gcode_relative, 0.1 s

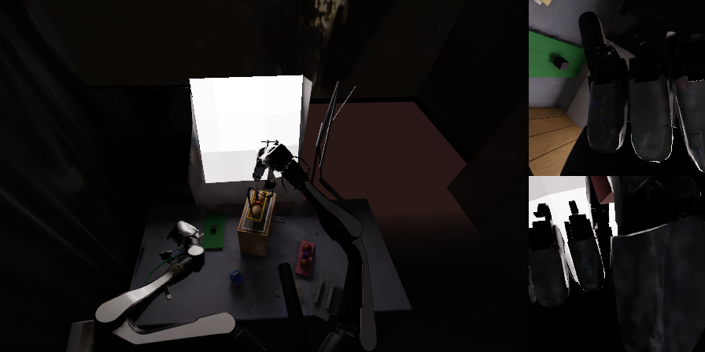R 518 92 463, -8 51 -86, -98 12 16, 20, tips 18 92 72, 18 46 77, 19 75 9, 38 72 0, 53 70 -9. L 335 424 200, -6 29 -95, 98 21 0, 54, tips 27 -114 71, 28 -34 75, 21 -77 4, 37 -74 -6, 52 -73 -17. Camera -126 69 1165, 67 -1 -74, 0 -100 1

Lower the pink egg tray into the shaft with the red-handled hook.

T1 G91 G1 X-1.4 Y1.2 Z-10.2 A-0.1 B0.1 C0.1 S0.0
T2 G91 G1 X0.0 Y0.0 Z0.0 A0.0 B0.0 C0.0 S60.2
